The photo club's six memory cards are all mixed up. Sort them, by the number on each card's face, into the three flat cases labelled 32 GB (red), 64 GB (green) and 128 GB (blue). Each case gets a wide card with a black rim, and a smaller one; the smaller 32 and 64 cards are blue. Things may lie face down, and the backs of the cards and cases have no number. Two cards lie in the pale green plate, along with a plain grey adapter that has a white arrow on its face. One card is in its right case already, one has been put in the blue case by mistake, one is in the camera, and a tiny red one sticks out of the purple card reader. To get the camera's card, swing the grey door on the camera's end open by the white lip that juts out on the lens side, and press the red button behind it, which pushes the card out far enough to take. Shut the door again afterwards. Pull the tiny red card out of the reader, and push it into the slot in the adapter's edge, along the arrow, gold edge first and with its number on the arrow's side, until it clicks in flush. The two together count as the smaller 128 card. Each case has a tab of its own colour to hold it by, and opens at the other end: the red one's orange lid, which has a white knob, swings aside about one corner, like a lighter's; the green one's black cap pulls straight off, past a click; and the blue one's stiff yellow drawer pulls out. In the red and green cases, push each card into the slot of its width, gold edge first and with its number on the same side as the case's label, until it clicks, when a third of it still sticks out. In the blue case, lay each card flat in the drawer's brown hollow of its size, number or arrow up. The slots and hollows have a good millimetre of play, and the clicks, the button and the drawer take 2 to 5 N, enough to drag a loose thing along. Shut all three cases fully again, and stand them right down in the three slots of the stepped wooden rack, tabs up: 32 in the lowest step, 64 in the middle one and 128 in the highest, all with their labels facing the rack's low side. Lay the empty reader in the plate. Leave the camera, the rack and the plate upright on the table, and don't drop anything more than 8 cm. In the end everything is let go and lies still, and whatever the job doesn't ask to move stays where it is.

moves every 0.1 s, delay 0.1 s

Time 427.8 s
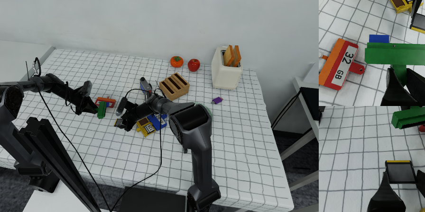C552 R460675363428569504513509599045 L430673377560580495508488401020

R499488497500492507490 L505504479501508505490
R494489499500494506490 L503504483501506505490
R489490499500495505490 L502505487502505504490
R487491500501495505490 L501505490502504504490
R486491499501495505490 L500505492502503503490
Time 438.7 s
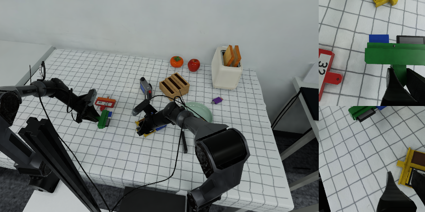C552 R487668353446580525561517577032 L432674368554583490499489401020

R537504499497519493500
R531504500498516494500
R534504500498517494500
R538505499497519493500
R532504500498517494500
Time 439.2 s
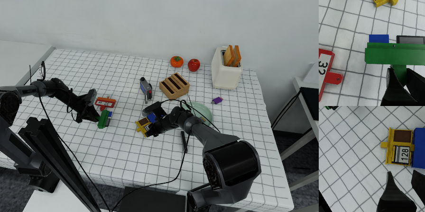C552 R500670351459586530578516561032 L432674368554583490499489401020

R534505499498517493500
R538506499498519493500
R531504500499516495500
R533506499498517494500
R535507498498517494500
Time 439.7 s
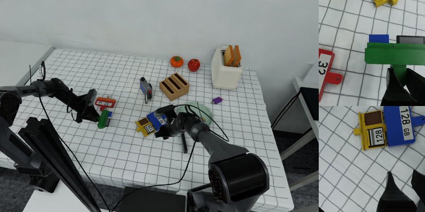C552 R513672349474590534590511542032 L432674368554583490499489401020

R531506498498515495500
R529507498498514495500
R525507498498512495500
R524508498498512495500
R521507499498510496500
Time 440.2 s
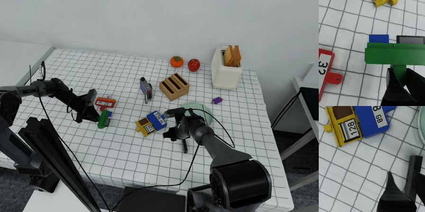C552 R525675347487593533597506523032 L432674368554583490499490401020

R517505500499508497500
R513504501500506498500
R511505501500505498500
R510505501500505498500
R509504502500505498500
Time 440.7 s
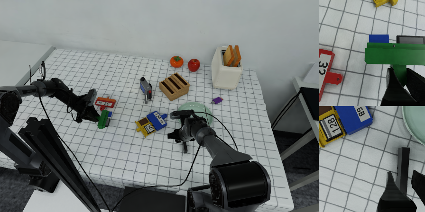C552 R530677346493595532599503513032 L432674368554583490499490401020

R509504502501504498500
R508504503501504498500
R506504503501503498500
R503502505
R502501505
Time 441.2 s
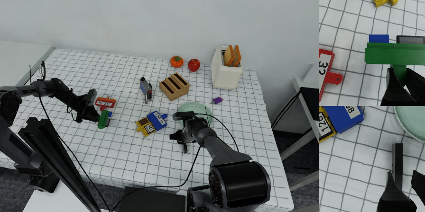C552 R533678345496595531600501509032 L432674368554583490499490401020

R500501505
R500501505
R500501505
R500501504
R500501503
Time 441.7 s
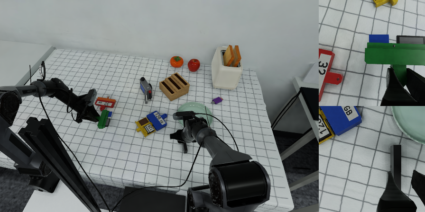C552 R533678346497595532600501509032 L432674368554583490499490401020

hold
hold
hold
hold
R499505500
R499511501
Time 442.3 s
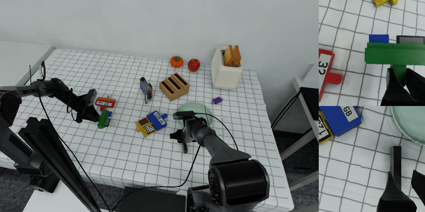C552 R533679346497594533600500509032 L432674368554583490499490401020

R499515501
R500516500500501499500
R500511500
R500509500
R500509500
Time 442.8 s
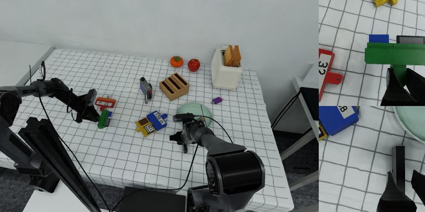C552 R533684347498594533600499508032 L432674368554583490499490401020

R499510499
R499510499
R499507499
R499506500
R500505499
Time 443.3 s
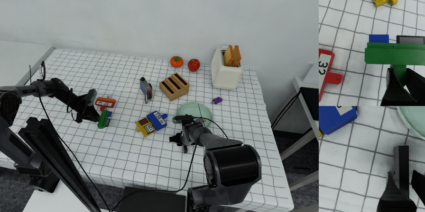C552 R533687347498594533600499508032 L432674368554583490499490401020

R500504499
R500503498
R500502499
hold
hold
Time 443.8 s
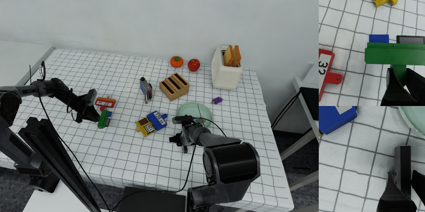C552 R533688347498594533600500508032 L432674368554583490499490401020

hold
R500501498500500500468
R500500499500500500468
R500500499500500500482
R500500499500500500486
